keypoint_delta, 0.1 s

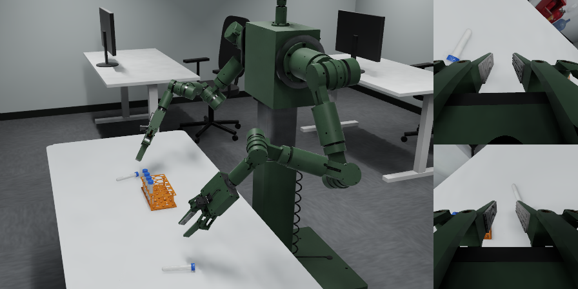R -327 788 2004, -39 78 -49, -23 43 87, 37. L -95 783 1397, -62 77 18, -36 -47 81, 37. Base. Camera 883, 0 34 94, 100 0 0

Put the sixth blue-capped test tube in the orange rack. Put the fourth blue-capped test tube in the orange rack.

R501507503502512511479495520 L515507473507514489496495467 B500500500
